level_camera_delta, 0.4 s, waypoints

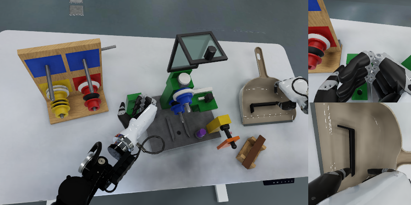R 600 695 370, -7 97 24, -16 -25 95, 31, tips -34 98 197, -38 153 215, -44 110 161, -64 116 153, -85 122 146. L 56 655 287, -22 60 77, 96 0 28, 62, tips 39 95 193, 41 187 204, 46 120 151, 68 124 144, 89 128 137. Camera 762, 16 90 40, 98 -18 0

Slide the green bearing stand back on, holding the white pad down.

R500500500500500500502t500501500 L500504503500500500468t501506501i501491501l500500500
